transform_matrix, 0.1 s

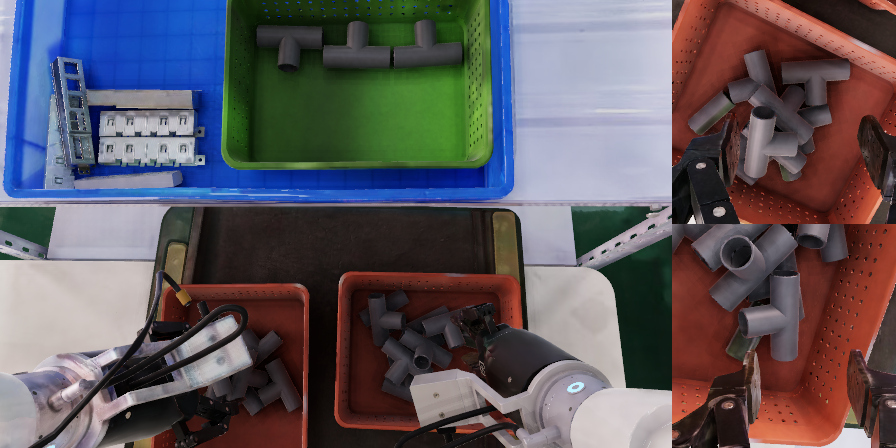R 505 -95 199, 26 19 -95, 89 33 31, 42. L 447 181 263, 14 -24 -96, -88 -48 0, 61. Camera 455 18 896, 26 8 -96, 6 -100 -6
right matrix: -0.372 0.890 0.263 0.505 0.924 0.330 0.193 -0.095 0.085 0.315 -0.945 0.199; gripper: 0.042
left matrix: 0.462 -0.876 0.137 0.447 -0.842 -0.482 -0.243 0.181 0.279 -0.003 -0.960 0.263; gripper: 0.061

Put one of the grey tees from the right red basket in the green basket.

right matrix: -0.372 0.890 0.265 0.506 0.926 0.334 0.178 -0.096 0.070 0.312 -0.948 0.190; gripper: 0.041
left matrix: 0.472 -0.871 0.137 0.449 -0.841 -0.492 -0.226 0.181 0.264 -0.009 -0.964 0.261; gripper: 0.060
